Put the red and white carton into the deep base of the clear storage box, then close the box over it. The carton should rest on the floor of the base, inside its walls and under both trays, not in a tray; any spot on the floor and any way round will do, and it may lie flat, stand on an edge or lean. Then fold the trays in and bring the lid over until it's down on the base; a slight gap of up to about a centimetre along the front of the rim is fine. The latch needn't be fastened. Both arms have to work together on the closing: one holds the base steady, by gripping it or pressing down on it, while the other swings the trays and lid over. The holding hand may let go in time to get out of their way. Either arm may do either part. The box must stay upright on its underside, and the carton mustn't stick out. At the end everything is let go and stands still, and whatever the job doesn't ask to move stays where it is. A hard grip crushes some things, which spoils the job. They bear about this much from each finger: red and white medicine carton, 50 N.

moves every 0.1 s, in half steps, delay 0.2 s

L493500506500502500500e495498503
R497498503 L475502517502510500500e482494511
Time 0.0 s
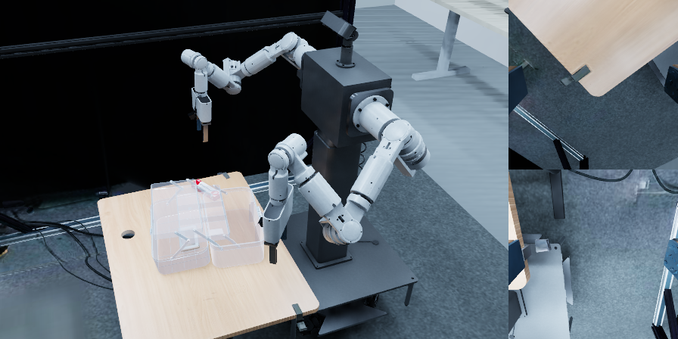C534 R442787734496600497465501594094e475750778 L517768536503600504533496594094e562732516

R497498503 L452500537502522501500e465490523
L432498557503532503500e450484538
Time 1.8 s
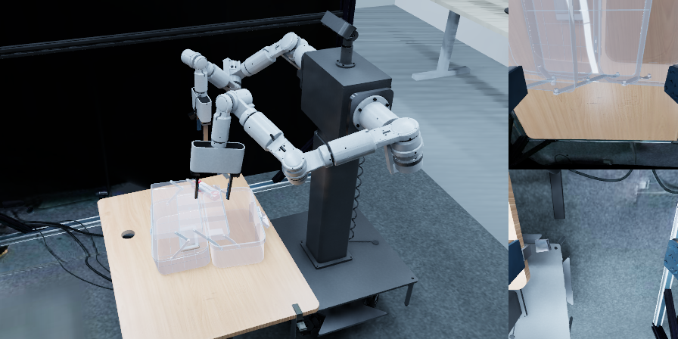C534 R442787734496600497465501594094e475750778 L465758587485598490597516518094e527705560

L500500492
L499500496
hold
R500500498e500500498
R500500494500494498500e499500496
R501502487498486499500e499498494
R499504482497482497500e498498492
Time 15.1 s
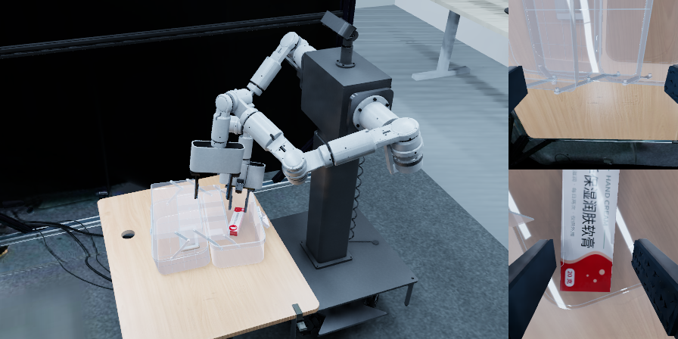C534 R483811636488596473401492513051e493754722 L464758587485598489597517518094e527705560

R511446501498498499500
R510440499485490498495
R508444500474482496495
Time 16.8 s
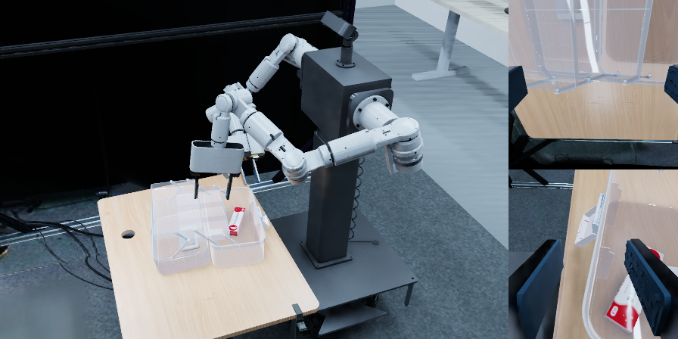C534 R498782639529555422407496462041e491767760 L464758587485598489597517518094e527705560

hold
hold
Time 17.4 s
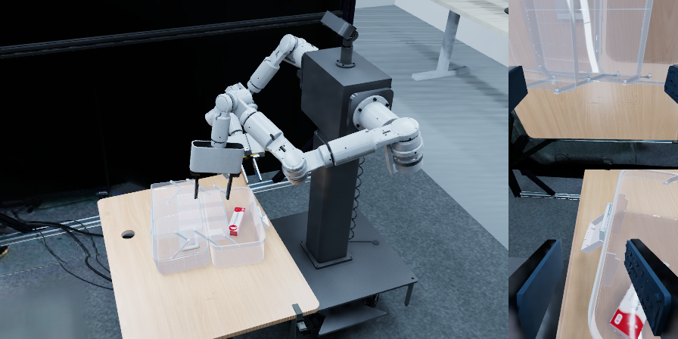C534 R498782640532551420408496460041e493769763 L464758587485598489597517518094e527705560

R503586505e533522506
R505538503e515510502
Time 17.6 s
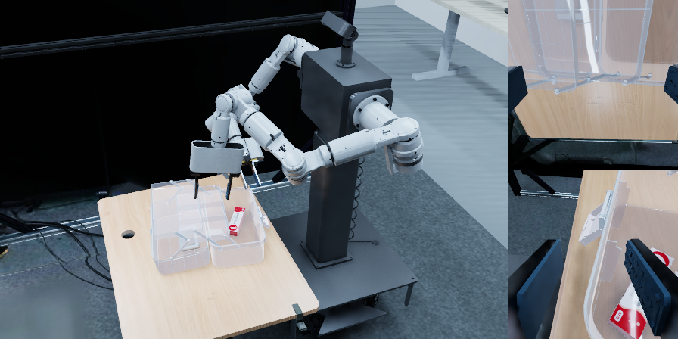C534 R498790640533551420409495459041e495771764 L464758587485598489597517518094e527705560

R502506500
hold
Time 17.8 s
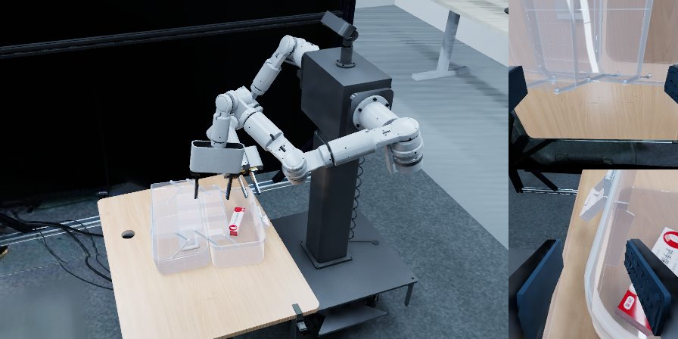C534 R498798641534550421409497459041e498773764 L464758587485598489597517518094e527705560

hold
hold
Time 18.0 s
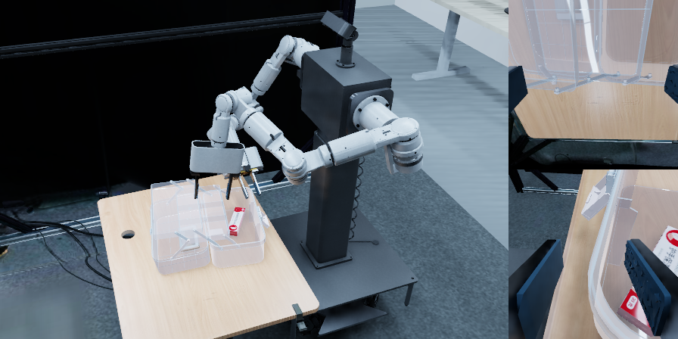C534 R498798641535550421409497458041e499773765 L464758587485598489597517518094e527705560

R500500500500500500491
R500500500500500500491
R500500500500500500481
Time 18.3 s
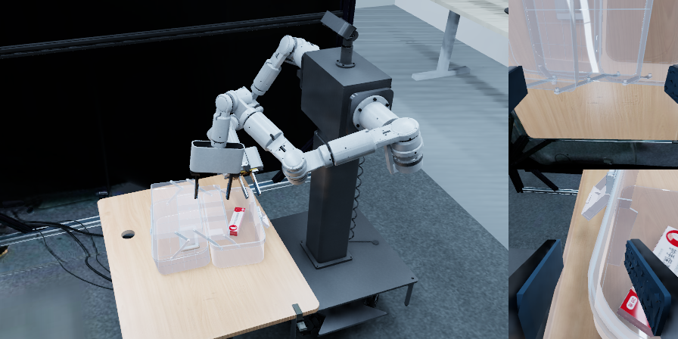C534 R498798641535550421409497458039e499773765 L464758587485598489597517518094e527705560

R500500500500500500481
R500500500500500500483
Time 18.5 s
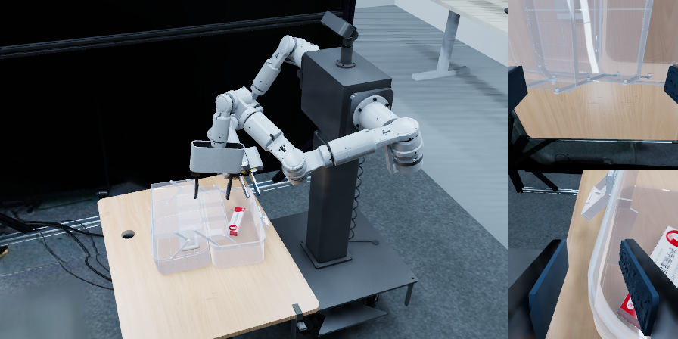C534 R498798641535550421409497458030e499773765 L464758587485598489597517518094e527705560

R500500500500500500487
R500500500500498500489
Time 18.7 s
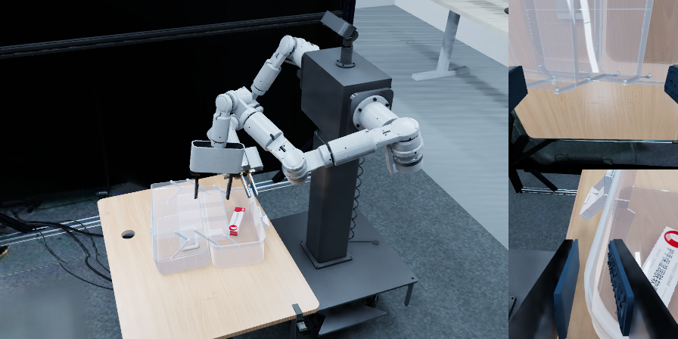C534 R498798641534550420409497459016e499773765 L464758587485598489597517518094e527705560

R500500500500498502494
R500498500500500502494
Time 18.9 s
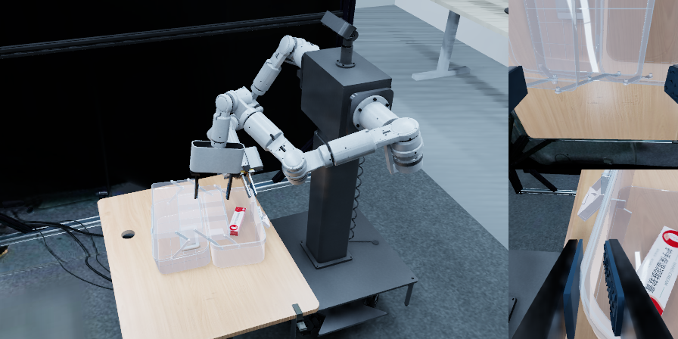C534 R498798641534550421409498459013e498773764 L464758587485598489597517518094e527705560

R500500500500500500494
hold
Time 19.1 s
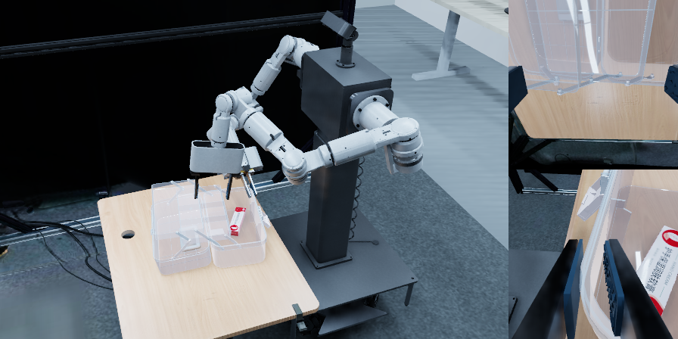C534 R498798641534550421409498459013e498773764 L464758587485598489597517518094e527705560

hold
hold
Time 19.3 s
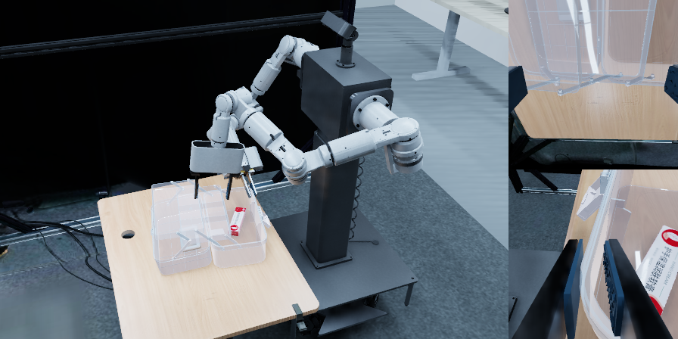C534 R498798641534550421409497459013e498773764 L464758587485598489597517518094e527705560

hold
L493508504500500502494
L485518508502500501494
L484522510502500501489
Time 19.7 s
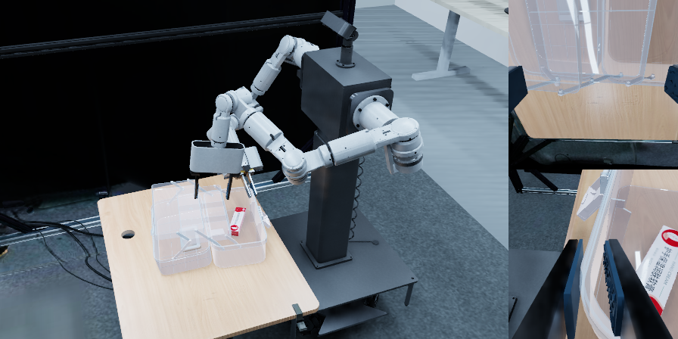C534 R498798641534550421409497459013e498773764 L464758587485598489597517518093e527706560

L485522512502500501489e497534528
L484522510502500501489e497538530
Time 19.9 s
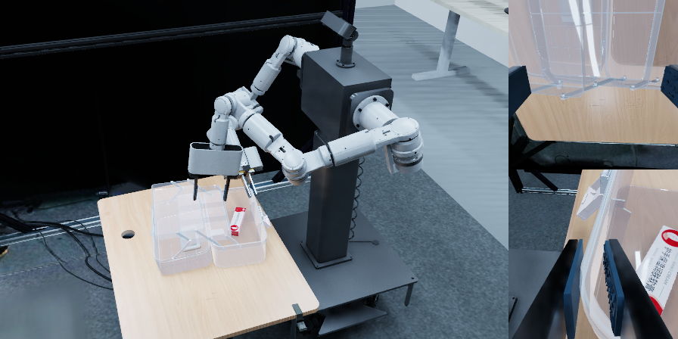C534 R498798641534550421409497459013e498773764 L462760587484598490597517519087e527707561

L486524512504500501489
L484520510504500501489
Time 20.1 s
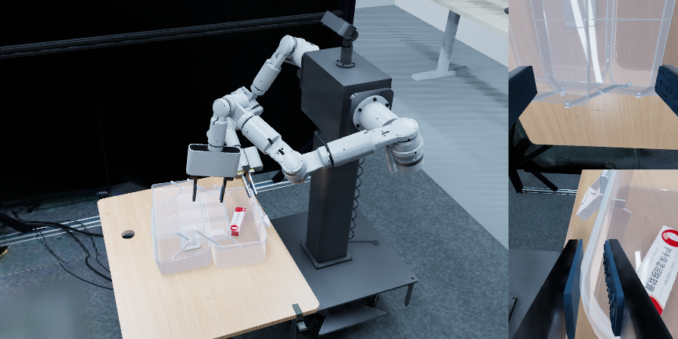C534 R498798641534550421409497459013e498773764 L461762588483598491597518518081e527709562

L491512506502500500489
L491512506500500500489
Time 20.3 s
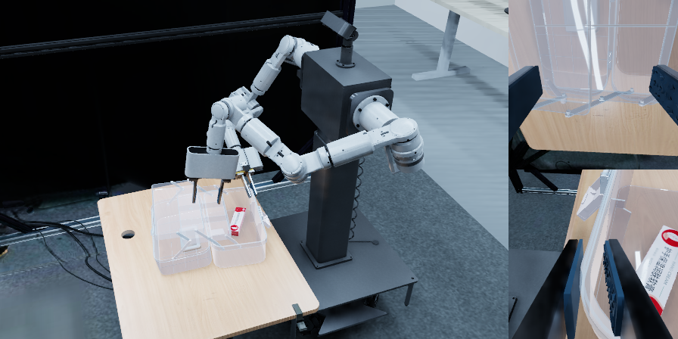C534 R498798641534550421409497459013e498773764 L459765589483598492597518519071e527712565

L487518507502500501489
L486522510502500501489e501518512
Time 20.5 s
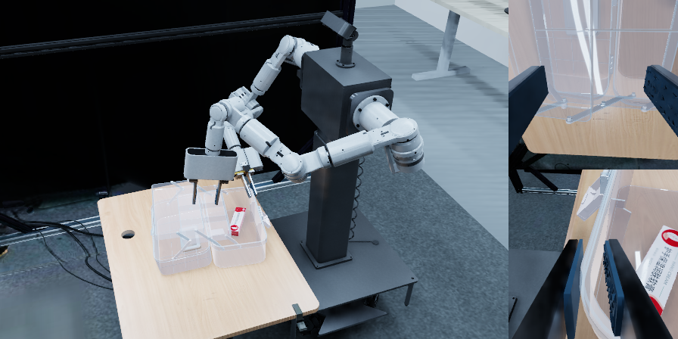C534 R498798641534550421409497459013e498773764 L458766590483598493597518519064e527712565

L486524510502500501489e502518514
L486524512504502501489
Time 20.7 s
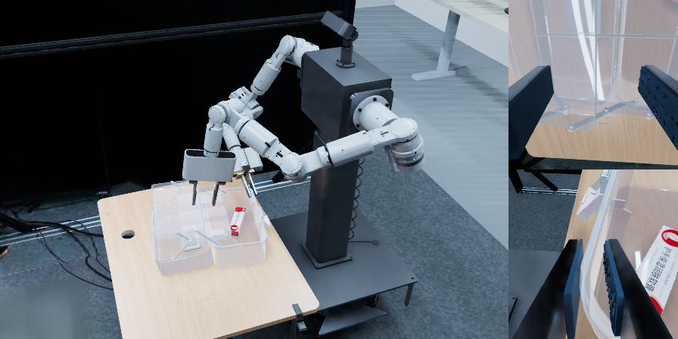C534 R498798641534550421409497459013e498773764 L457768591483598494596518519056e527713566

L486524510504500501489
L487520507502500501489
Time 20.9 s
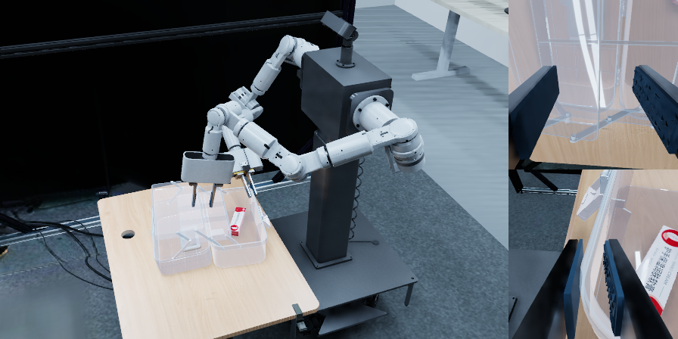C534 R498798641534550421409497459013e498773764 L455771592482598495596519519048e527714568

L495522503500500502489
L498526500500500500489
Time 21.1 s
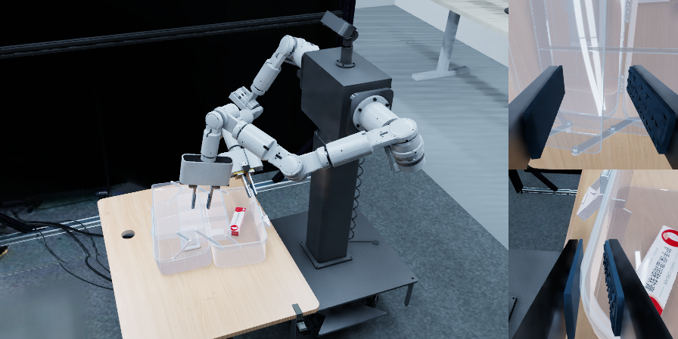C534 R498798641534550421409497459013e498773764 L454773593482598496596519519040e527715568

L500528500500500500489
L500528500500500500489
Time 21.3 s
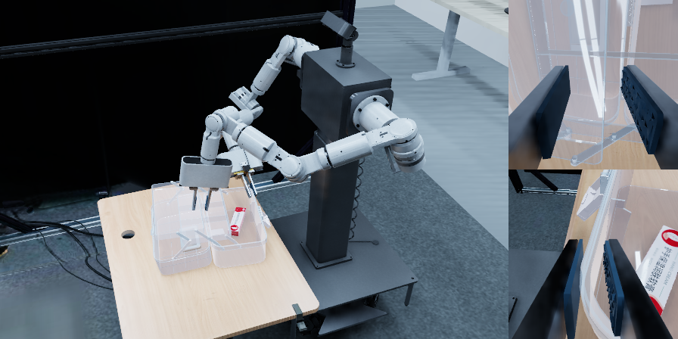C534 R498798641534550421409497459013e498773764 L453776593481598497596519519033e527717569

L500522502500500500493
L500508500500500500489
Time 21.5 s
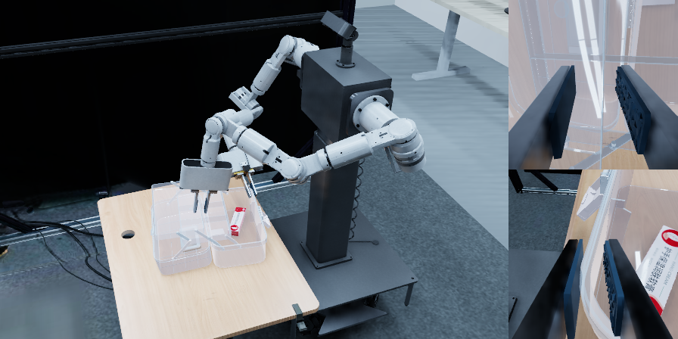C534 R498798641534550421409497459013e498773764 L453779594481598497596519519025e527718569

L500502500500500500489
L500500500500500500491
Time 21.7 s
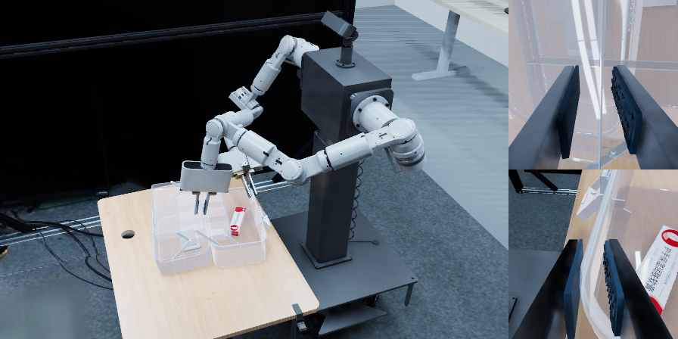C534 R498798641534550421409497459013e498773764 L453780594481598497596519519019e527719569

L500500500500500500493
hold
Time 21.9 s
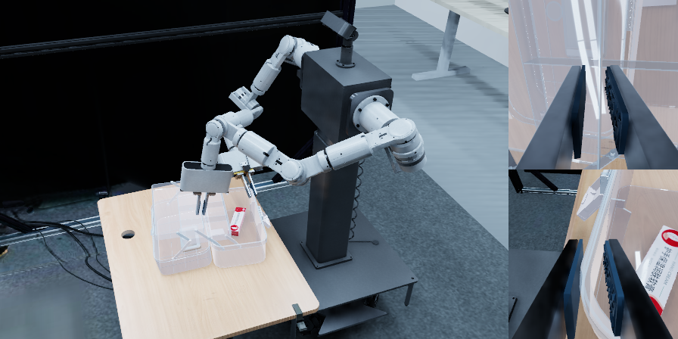C534 R498798641534550421409497459013e498773764 L453781594481598497596519519013e527719569

hold
hold
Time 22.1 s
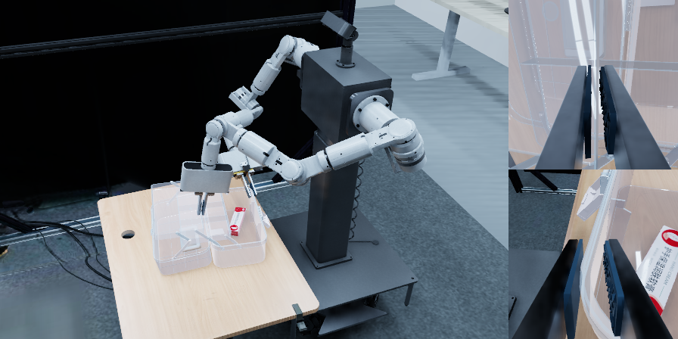C534 R498798641534550421409497459013e498773764 L453781594482598497596519519005e527720569

hold
L507492502
L515484502
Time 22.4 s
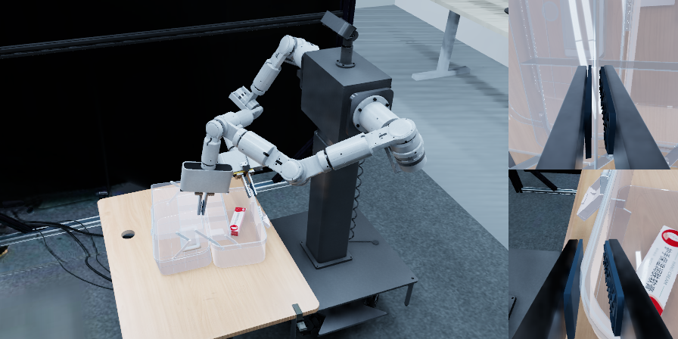C534 R498798641534550421409497459013e498773764 L453781594482598497596519519005e527720569

L524480504501500498500
L530480505
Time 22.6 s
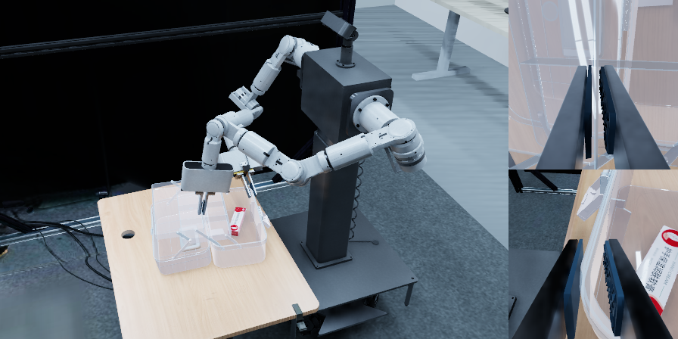C534 R498798641534550421409497459013e498773764 L455780594482598497596518519005e528720568

L528482505
L524486504500500498500
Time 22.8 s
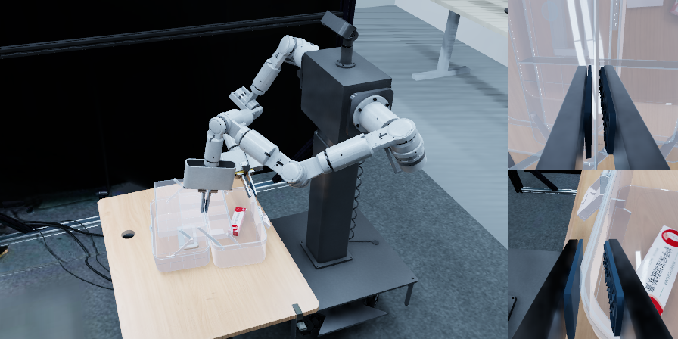C534 R498798641534550421409497459013e498773764 L457778595483598497597518519005e528720567

L522490505
L524492504
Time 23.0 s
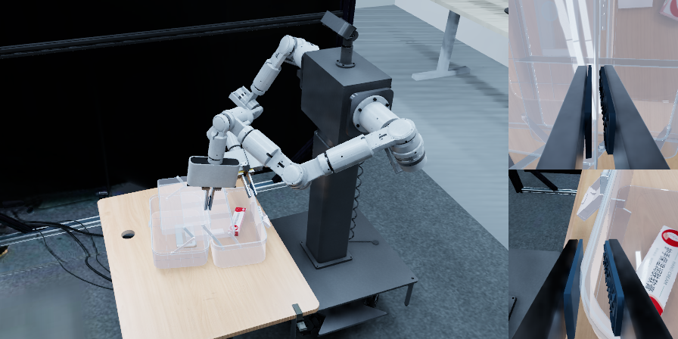C534 R498798641534550421409497459013e498773764 L460776595483598497597517519005e528721566

L524492504500500498500
L526492506
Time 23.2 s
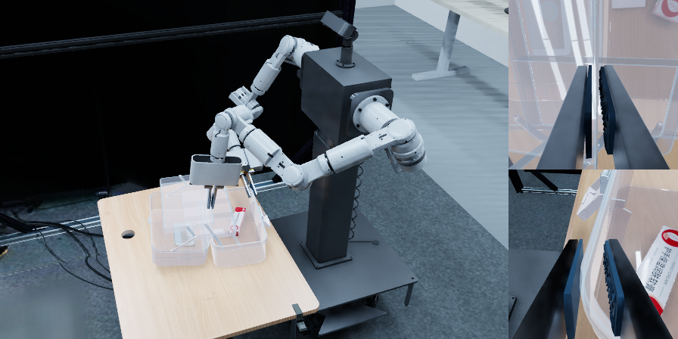C534 R498798641534550421409497459013e498773764 L462775596483599497597517519004e528722566

L526492506
L526494506501500498500
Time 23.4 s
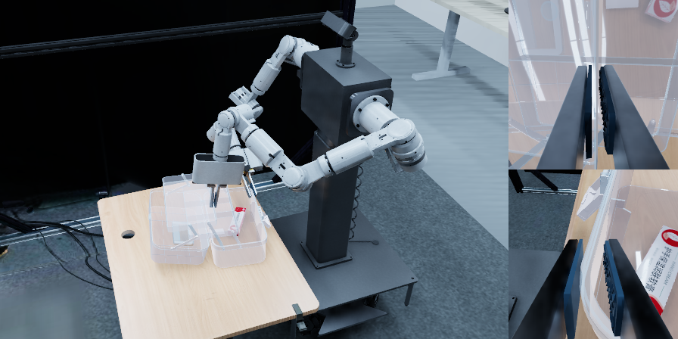C534 R498798641534550421409497459013e498773764 L465774596484599497597516519004e529723565

L526496506
L528496505
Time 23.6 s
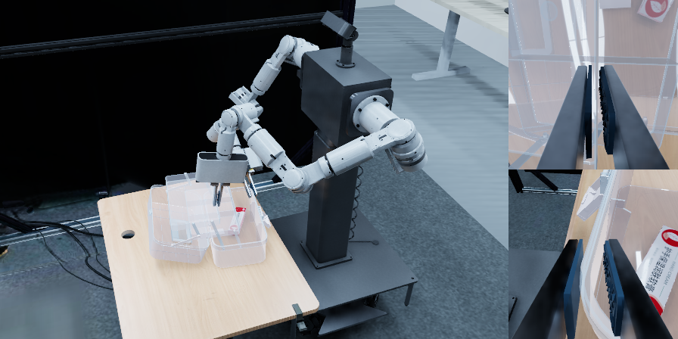C534 R498798641535550421409497459013e498773764 L468773597484599497597516519004e529724564

L526498506500502498500
L526500506
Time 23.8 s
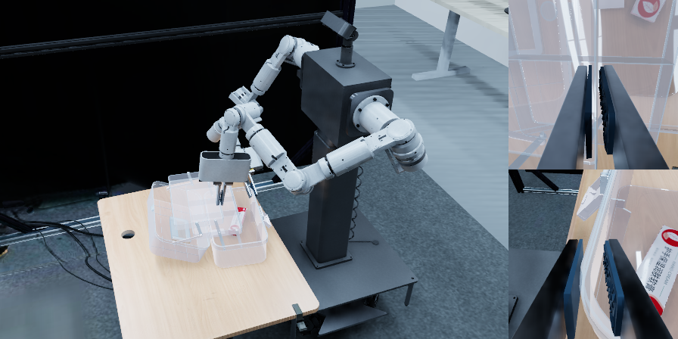C534 R498798641535550421409497458013e498773764 L470772597485599497597516520004e530725564

L528502505
L528502505501500498500
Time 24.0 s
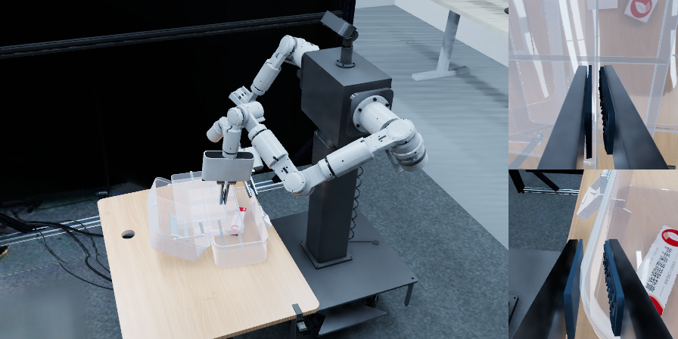C534 R498798641535550421409498458013e498773764 L473772598485599497597515520004e530726563

L526502504
L526504506
